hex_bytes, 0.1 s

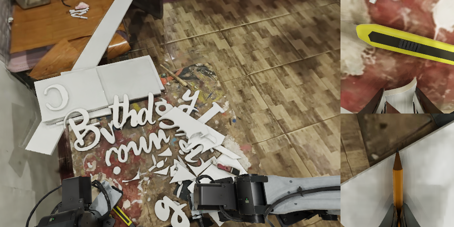R 144 671 21, -7 100 0, -20 -1 98, 7. L -200 674 -38, -1 100 -1, 90 0 -43, 28. Camera 695, 0 91 42, 100 0 0

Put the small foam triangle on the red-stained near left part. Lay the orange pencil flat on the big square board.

8018047FC800800800F758008008008047F8801BEC
